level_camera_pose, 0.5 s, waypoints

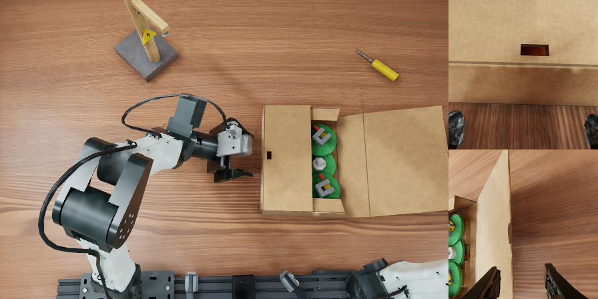R 465 749 201, -42 65 64, 81 58 -6, 35. L 15 849 270, 85 53 -4, -5 1 -100, 80. Camera 890, -4 95 32, 100 5 0
R616687300458565564581558494035 L504712317585553496495501400080

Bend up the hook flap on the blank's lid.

R616683302460561568582558497034 L504711316586551495494500400080
